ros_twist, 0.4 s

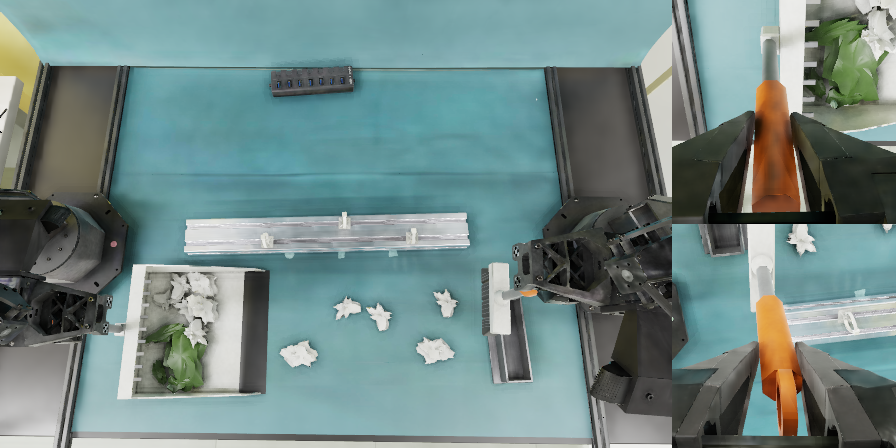R -90 -251 289, 1 9 -100, 6 99 9, 19. L -135 333 203, 0 1 -100, 2 -100 -1, 18. Camera -167 -14 786, 27 1 -96, 1 -100 -1

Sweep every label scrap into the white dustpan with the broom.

right_twist: {linear: {x: -0.003, y: 0.010, z: 0.016}, angular: {x: 0.00, y: 0.00, z: 0.02}}
right_gripper: {position: 0.000}
left_twist: {linear: {x: 0.017, y: -0.017, z: 0.001}, angular: {x: -0.01, y: 0.01, z: -0.07}}
left_gripper: {position: 0.000}
